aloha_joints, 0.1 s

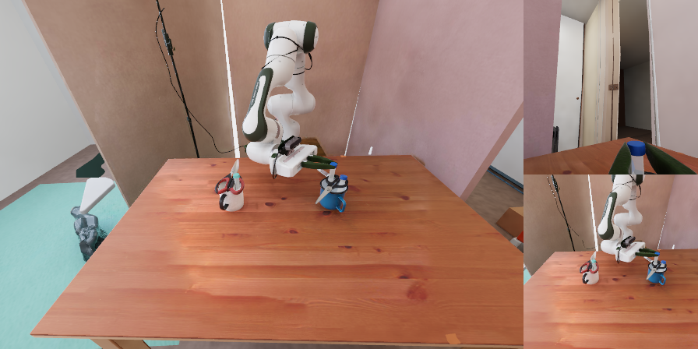R joints -2 7 -20 -144 109 90 -107, 557 52 144, 62 78 11, 78 -62 0, 21. Camera 1112 -184 490, -83 1 -55, 3 100 -4
[-0.030, 0.126, -0.352, -2.505, 1.900, 1.562, -1.871, 0.25]

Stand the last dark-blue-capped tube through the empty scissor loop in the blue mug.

[-0.032, 0.168, -0.352, -2.496, 1.909, 1.537, -1.895, 0.00]
